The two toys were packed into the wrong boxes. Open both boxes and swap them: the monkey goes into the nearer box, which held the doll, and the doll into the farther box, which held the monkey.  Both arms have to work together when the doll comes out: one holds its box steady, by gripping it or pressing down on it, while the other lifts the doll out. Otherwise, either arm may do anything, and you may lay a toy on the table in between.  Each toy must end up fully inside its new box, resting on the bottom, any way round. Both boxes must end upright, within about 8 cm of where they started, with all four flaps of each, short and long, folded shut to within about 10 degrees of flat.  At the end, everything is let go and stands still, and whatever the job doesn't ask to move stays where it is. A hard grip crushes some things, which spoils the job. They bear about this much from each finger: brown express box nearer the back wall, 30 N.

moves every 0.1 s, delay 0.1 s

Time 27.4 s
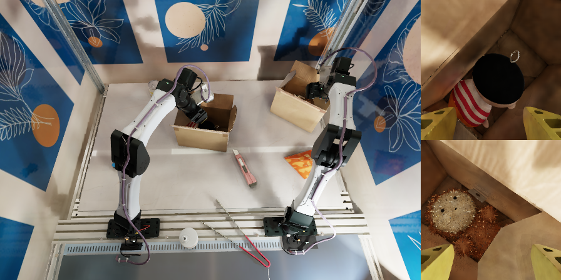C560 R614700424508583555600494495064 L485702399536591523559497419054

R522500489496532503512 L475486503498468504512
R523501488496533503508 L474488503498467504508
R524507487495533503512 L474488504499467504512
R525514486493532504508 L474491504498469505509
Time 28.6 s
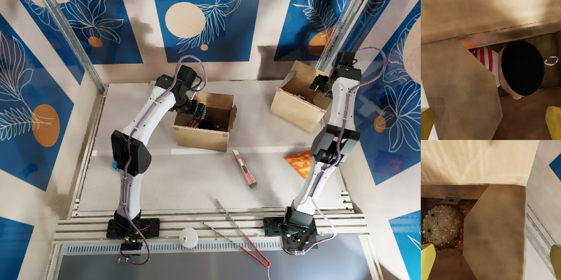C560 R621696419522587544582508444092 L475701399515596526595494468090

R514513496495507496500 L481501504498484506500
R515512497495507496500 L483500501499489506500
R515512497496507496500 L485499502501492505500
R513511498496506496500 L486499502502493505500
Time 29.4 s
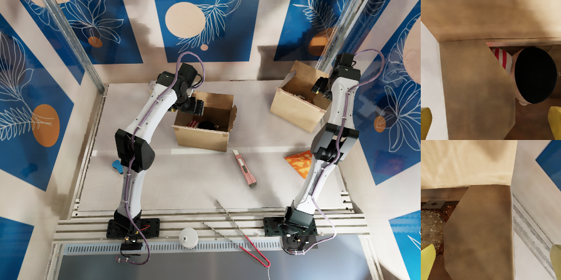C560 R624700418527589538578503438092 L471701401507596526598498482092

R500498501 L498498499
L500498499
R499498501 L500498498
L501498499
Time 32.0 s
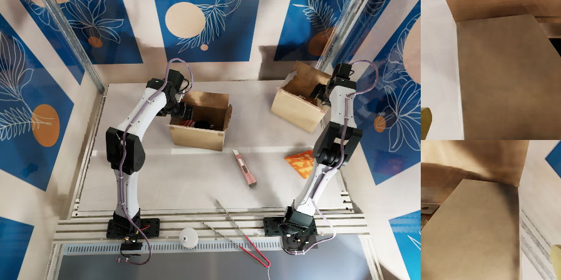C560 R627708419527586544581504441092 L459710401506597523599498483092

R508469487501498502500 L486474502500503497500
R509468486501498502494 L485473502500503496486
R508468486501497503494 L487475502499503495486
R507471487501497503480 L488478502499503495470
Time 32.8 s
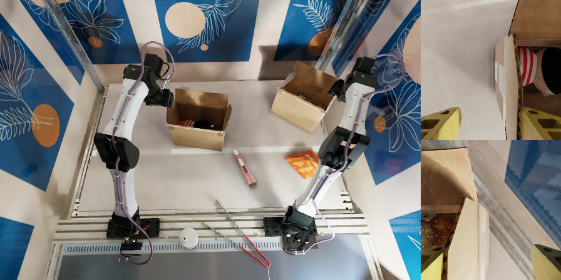C560 R636695413527584547579508440056 L448693403512596526599492485039

R513485496510497489482 L507486503502504488506
R511492493510498486491 L515471501505503484500
R497483495504497492507 L517467502508509486505
R485471498499497497507 L517468503510515489505
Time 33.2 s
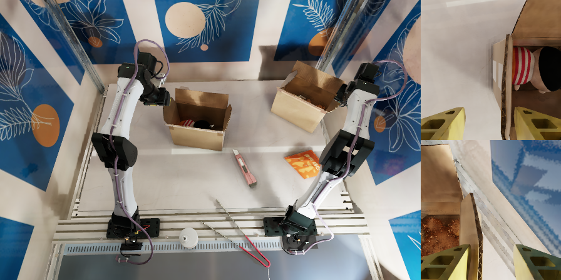C560 R638695409531580551580507441034 L447691404519595526598485484039

R479466499496497501500 L514474502510517492500
R468470497495497502500 L514479501510520495500
R457488495493496504500 L514482501511521497500
R451501492492496505500 L514483501511522498500
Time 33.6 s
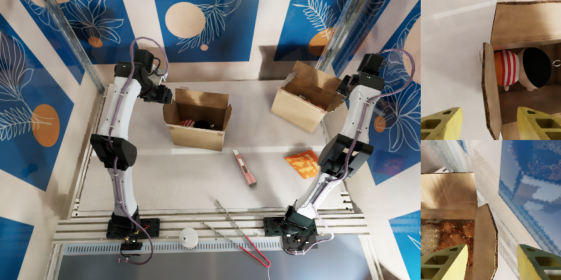C560 R634682410532577555582506443039 L450688404528592527594480471042

R450498493495496504500 L516483501512523499506
R451491494500496502500 L518484501512523499506
R454488494502497501500 L519485501512523499500
R455490492502497501505 L519485501512522499500
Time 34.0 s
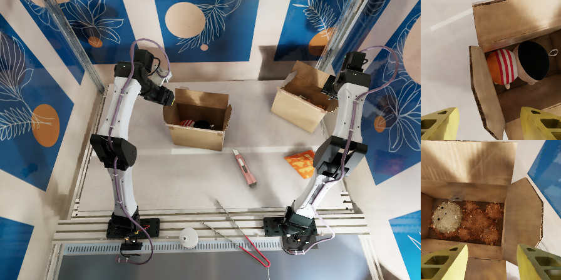C560 R618683409525581553585508448039 L452687404531592526588483455048

R456492493503498501505 L520486501512523499500
R456495492502498501500 L520486502512523499500
R469495495 L517486502511518498500
R469493495504499501500 L516487503511518498506
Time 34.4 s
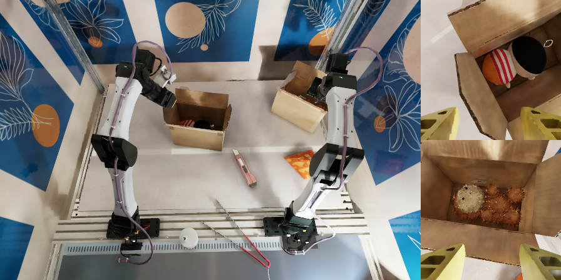C560 R604681407521581555588509453043 L454687403533591525579487440048

R468494493504499501500 L517487504511518498506
R459494490503498501500 L519487504512520498500
R467492495504498501500 L518487504511517497500
R469492494504499501500 L518487505511518497500
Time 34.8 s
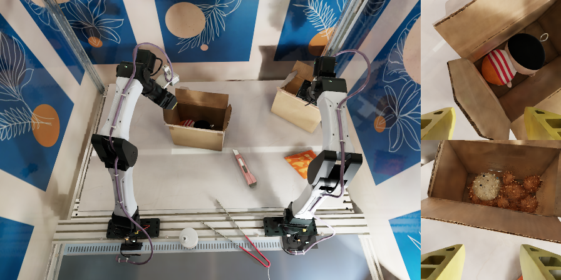C560 R592681404517581556589512456043 L456687403535590524570491430053

R469495491503499501500 L518488505512519497500
R462496488503498501500 L519488505513520497500
R468495492503498501500 L518488505511517497500
R469493491504499501500 L518490504511517497506
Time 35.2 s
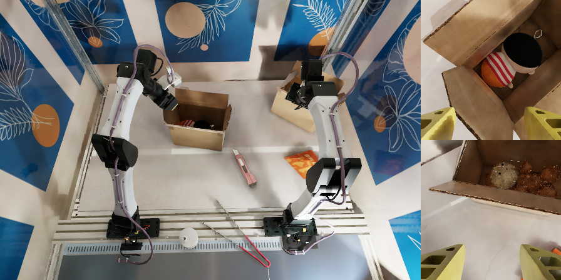C560 R581681401513580558591514461043 L458686403538590524561496421053

R469494489504500501500 L518490503511518497506
R462496485503499502500 L519491503511520497500
R470495489503499501500 L517491502510517497500
R473495489503499502505 L518492502510517497500
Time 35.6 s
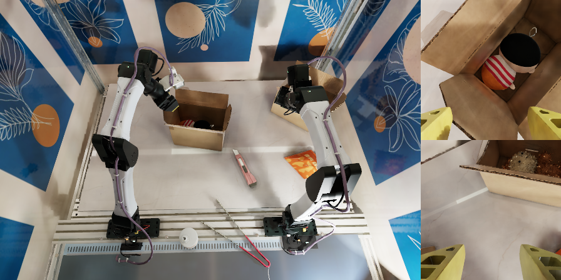C560 R570680397509579560592516465043 L459686403540589523550500413059

R472497487503499501505 L518492502510518497500
R463498483502498502500 L519492502511520497500
R470497488503498501500 L518492503510517497500
R473496487503499502500 L518492503510517497500
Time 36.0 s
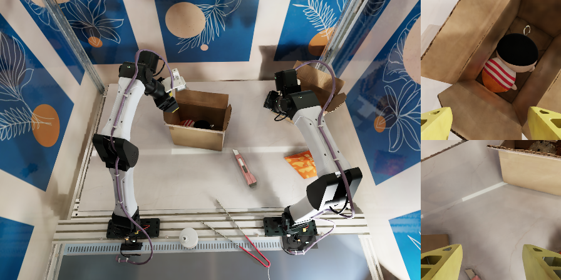C560 R559679392504579562593519469048 L461686403542588522539505408059

R473498484502500502500 L519492503511518497500
R466498481502499502500 L519492502511520497500
R472498485 L518492503510517496500
R475499484502499502500 L518492502509517496505
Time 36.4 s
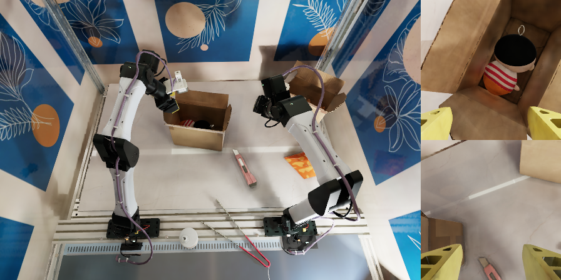C560 R549679387499578563594522474048 L463685402543588521526510404059

R475500481502500502500 L518493500509518496505
R468500477502499502500 L519493499509520497500
R474497483502499502500 L517493499508517496500
R476498484502499502500 L517494498508517496500
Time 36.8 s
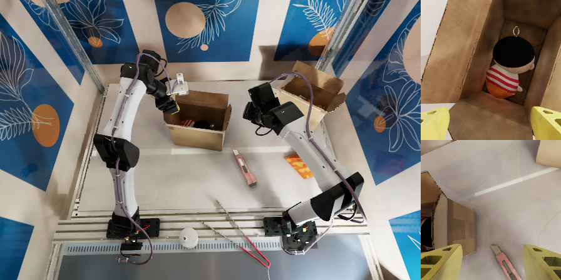C560 R539679381494577564594525478048 L465684402546586521514516402064

R476500482502500502500 L517496497507518497500
R472500479502499502500 L518497497507519497500
R475499482502499502500 L517497497506517497500
R482499486502500501500 L514498499505515497500
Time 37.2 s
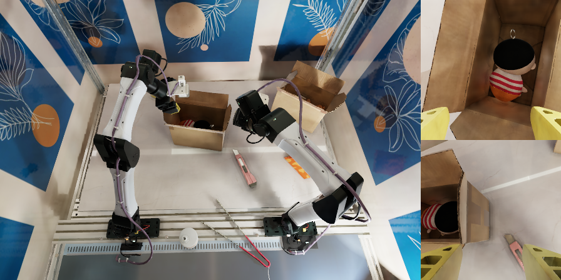C560 R529679375489576564594528483048 L467683401548585521501523403064

R487500488 L512499500504512497500
R487501488 L511501501503511498500
R489501490501501499500 L510503502502510498500
R492502492 L510504503502509498500
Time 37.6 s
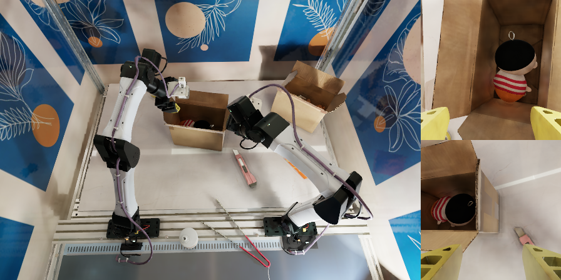C560 R523679371487575564594530484048 L467682401549585521493528404064

R494503493 L509506503500508498500
R495503493 L509508503500507498500
R495504493499501498500 L509508503500507497500
R495505494499501497500 L508508502499507497500
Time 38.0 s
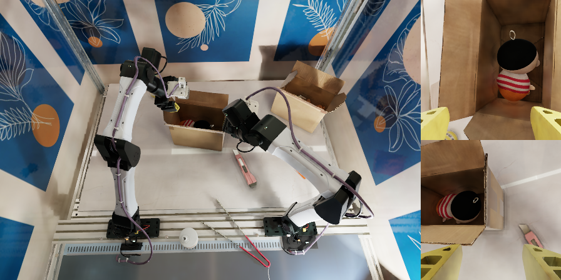C560 R520679369485575565594532485048 L468681402549585521489530405064

R496505494499500497500 L508508502499507498500
R497505495499501496500 L509508501498506497500
R500505497499501496500 L508507502499504498500
R501505498499501496500 L505503500499503498500
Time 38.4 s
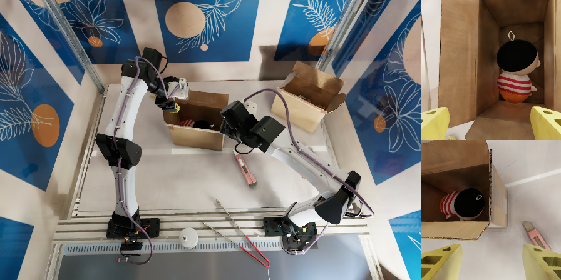C560 R519679368484574565593533485048 L469683402550584519485530406064

R502505499499501496500 L503500500
R502505499499501496500 L502500500
R502505499499501496500
R501505498499501496500
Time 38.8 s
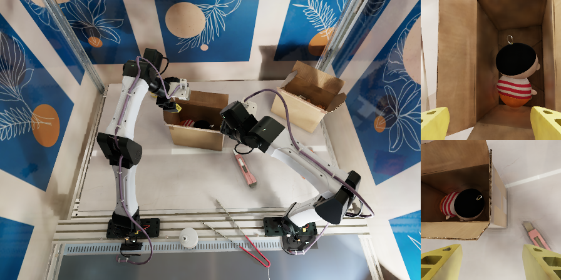C560 R519679368485574565593532485048 L470683402552584518484530406064

R500505499499500497500
R500504500
hold
hold
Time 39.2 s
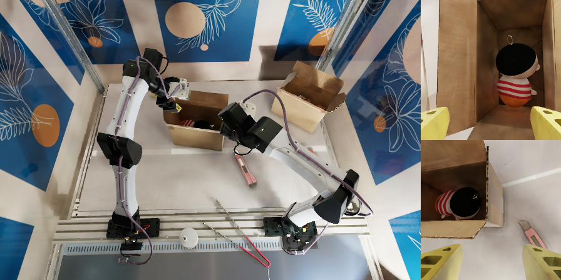C560 R519680367487575565594530484048 L470683402552584518484530406064

hold
R495511509498500499500 L499508503500498503500
R491523517496499498500 L497516505499497505500
R486532524495499498500 L496524507498496508500
R487524521497498501500 L495522508499496508500
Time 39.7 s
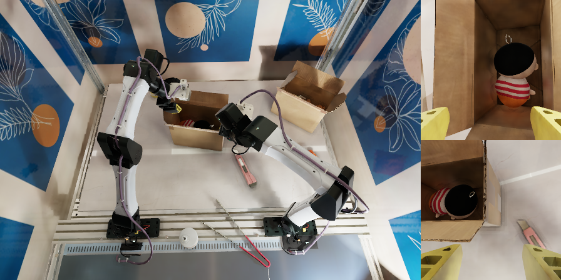C560 R518685369490578562595525483048 L470685402551585516483528405064

R486523520498497502500 L496521510499496508500
R485527520497496502500 L497524510498495508500
R486530519496496501500 L497524509498495508500
R485535523494495500492 L498526507498495509500
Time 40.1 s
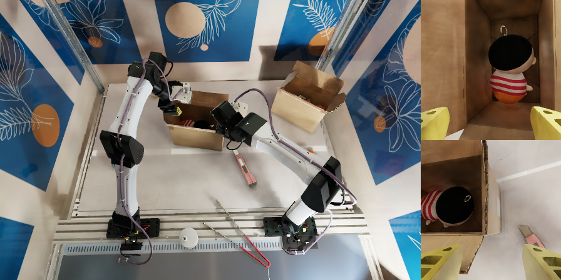C560 R516693375493580560596522481048 L469690402546588514482524405064

R484531523494495499492 L498526506498495510500
R485522520495495501495 L497524507498495509500
R490515516495496497493 L499523504498496508500
R496507512496497495493 L499522502497497508500
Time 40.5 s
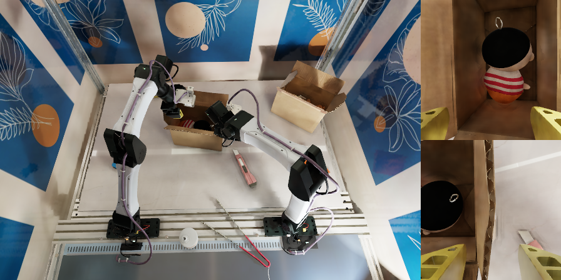C560 R514705381499585553597514480039 L470695402540591512482520404064

R500505510496497494500 L500519500497498507500
R504510506495498491492 L500514501498498506500
R505511505495498490492 L498510502499497504500
R504509506496498491500 L496506503500496504500
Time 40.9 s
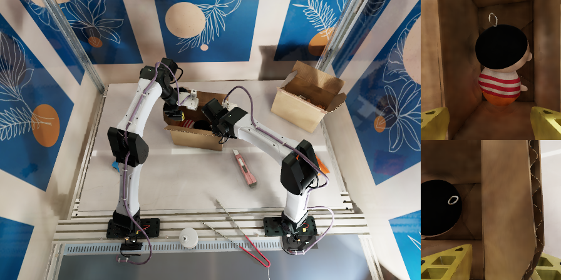C560 R513708383502587550598508481029 L471700401536593509480517404064

R503507506496498492500 L495504503500496503500
R503503504497498494500 L495504503500497503500
R501501503498498495491 L496504503500497503500
R500499502499499497491 L496504502500497503500
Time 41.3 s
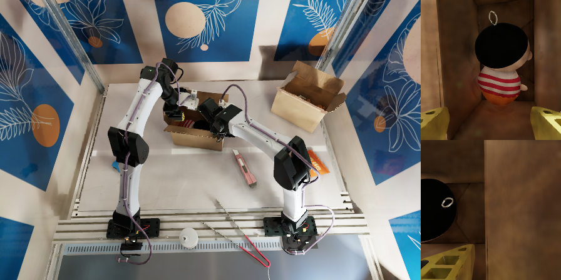C560 R512710385507588548598502482025 L471700402535593509481517403064

R500498502499499498485 L497503502
R501499502499499498487 L499503501
R499499502500499500490 L500502500
R497500502502500501500 L501502500
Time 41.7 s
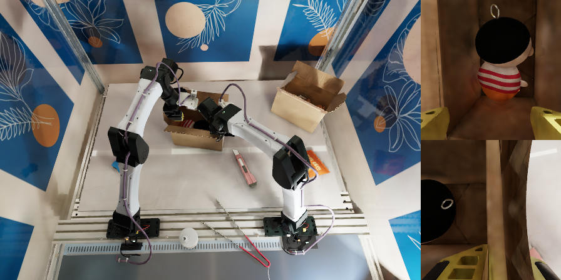C560 R512710386508588548598501482004 L470700402533594510483516403064

R498500502 L501502499
L501502499
hold
hold
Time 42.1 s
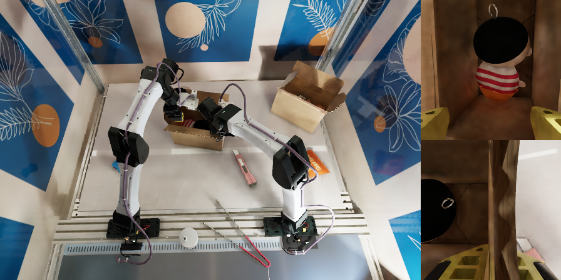C560 R512710386508588548598501482003 L470701402532594509483516403064

hold
hold
hold
hold
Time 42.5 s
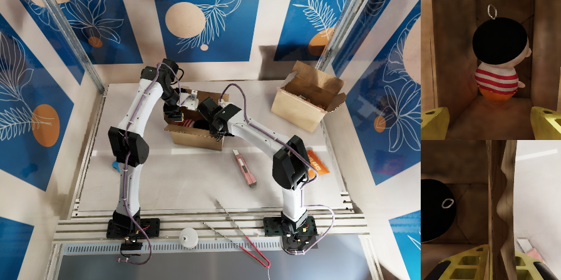C560 R512710386508587548598502482003 L470701402532594509483516403064

L502513503499500503500
L505526505497500506500
L507537505495500509495
L508541505494500511495
L506539502494499513494
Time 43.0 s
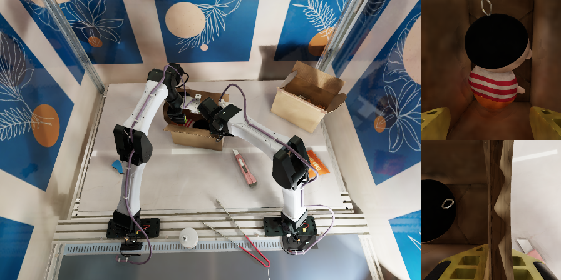C560 R512710386508587548598502482003 L472710402527596504480509402061

L504533501495498513500
L503527504498498511500
L503524507499498509500
L499525506499498508500
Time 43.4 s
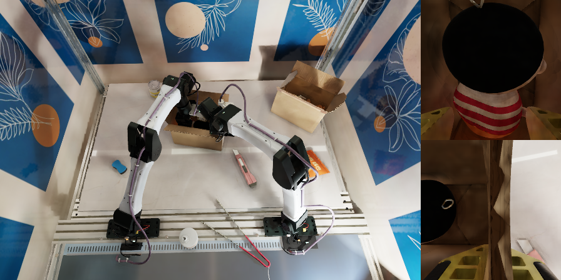C560 R512710386508587549598502482003 L476724402516599498479501402057

L497526504499498507500
L495526501499499507500
L496527500499499506500
L497517501501499504491
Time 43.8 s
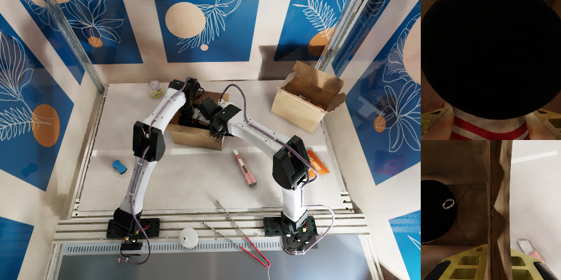C560 R512710386508587549598502481003 L475732403509599496480498402056

L498507501501499502491
L498500495501499502482
L497497490500499502484
L495494485500500502488
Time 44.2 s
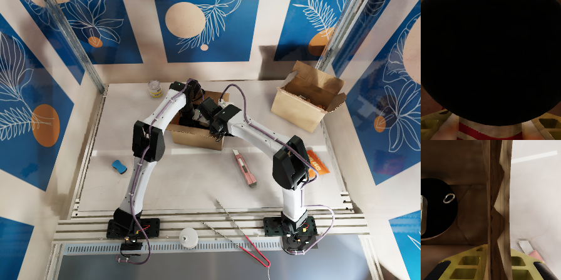C560 R512710386508587549598502481003 L475733404509600499481501402043

L495494481498500502494
L495495482497500502500
L495495483496500503500
L493497485494500503514
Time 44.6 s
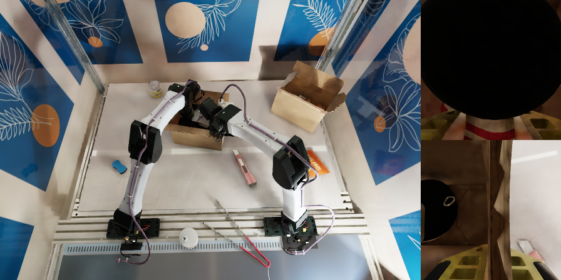C560 R512710386508587549598502481003 L475732402509600502481503402036

L491498485492501504515
L492497489493501504525
L492496494493501503517
L495503501496500502509
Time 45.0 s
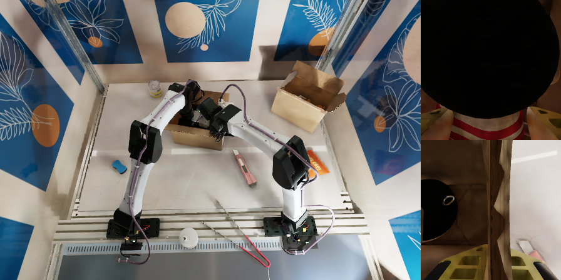C560 R512710386508587549598502481003 L475731402508600500481502402062

L496509502497501502500
L497513499497501502500
L496516498497501502500
L495516499497501502500
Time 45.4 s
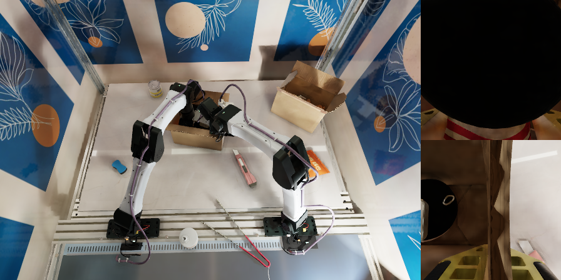C560 R512710386508587549598502481003 L475733402507600499481500402066

L495518499
L495520499498501501500
L495517498
L495512498499501501500
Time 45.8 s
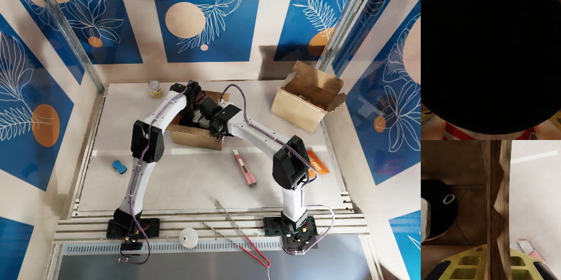C560 R512710386508587549598502481003 L475734402508600499481500402066

L495511497499501501491
L495511496498501501491
L494510495497501502482
L494510493496501502482
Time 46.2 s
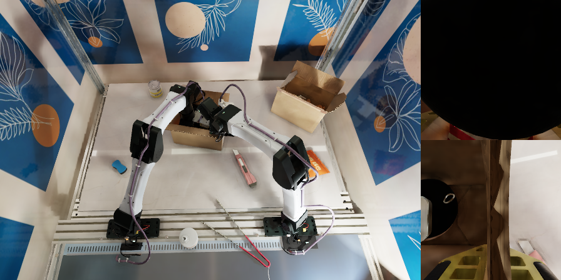C560 R512710386508587549598502481003 L476735404509600502481504402058

L493510492495501502484
L493512492495501502488
L493513491495501503491
L493514491494501503492
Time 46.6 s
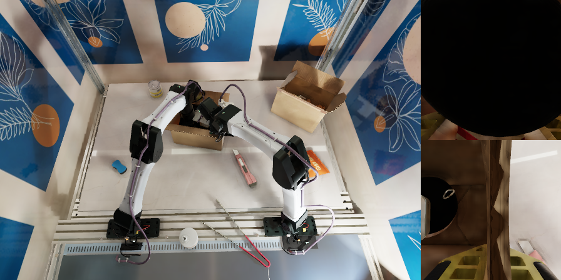C560 R512710386508587549598502481003 L476734404509600503481505402047

L493514491494501503493
L492514491494501503493
L493517490494501503504
L494520489493501503500
L494522489492500504500
L494523488492500504500
L494523489492500504500
L494523489492500504500
L494523489492500504500
L494523489492501504500
L494523489492501504500
L494523489492500504500
L494523489492500504500
L494523489492500504500
L494523489492500504500
L494523489492500504500
L494523489492501504500
L494523489492501504500
L494523489492500504500
L500500500500500500500
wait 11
L498501490496500502490
L497501483493500503490
L496501480492501503504
L497501477490501503500
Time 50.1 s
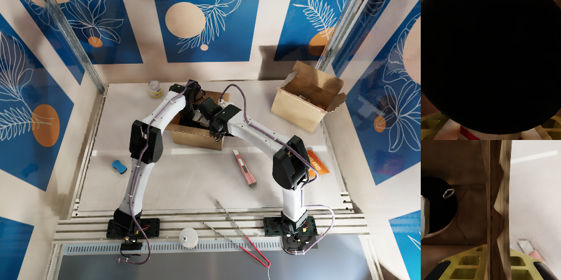C560 R512710386508587549598502481003 L476733404509600503482505402044

L498500474488501504500
L498501470486501504490
L497503468484501505490
L496506470485500505500
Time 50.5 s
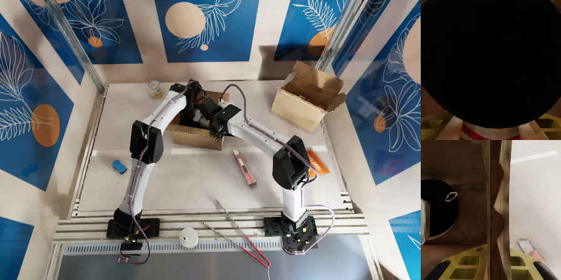C560 R512710386508587549598502481003 L476732402509600501481503402039

L494508476487500504500
L494508481489501504500
L494508485491501503500
L494507487492501503500
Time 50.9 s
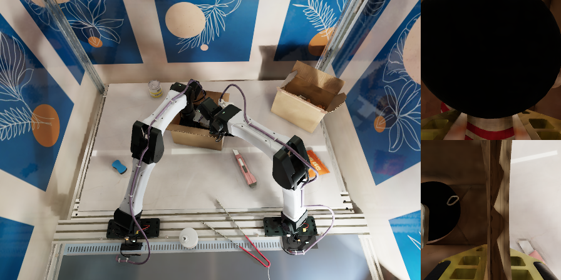C560 R512710386508587549598502481003 L476731401508600499481500402035

L494507487492501503500
L494507487492501503500
L494507487492501503500
L494507487492501503500
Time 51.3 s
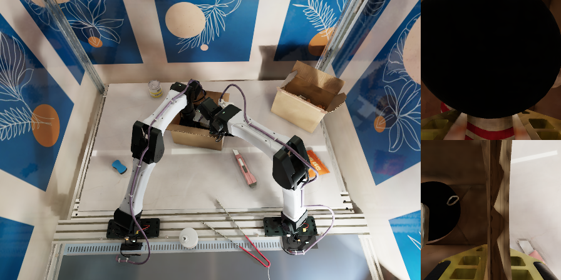C560 R512710386508587549598502481003 L476731401507600499481500402035

L494507487492501503500
L494507487493500503500
L494507487493501503500
L495507489494501502500
